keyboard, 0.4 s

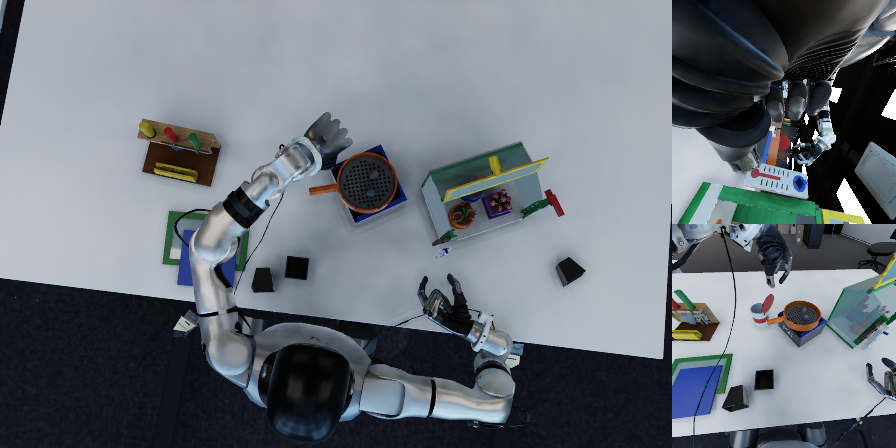R 198 1399 97, -10 -7 99, 99 -3 10, 37, tips -13 -71 135, -14 -122 132, 0 -81 80, 14 -82 76, 29 -85 72. L -11 1299 323, -5 100 -4, 70 7 71, 28, tips -7 72 134, -10 113 132, -1 80 80, 14 84 74, 31 84 74. Camera 1461, 0 99 15, 100 0 0

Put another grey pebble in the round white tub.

R> z3 L> d54 f27 s38 k2 e16 l5 z5
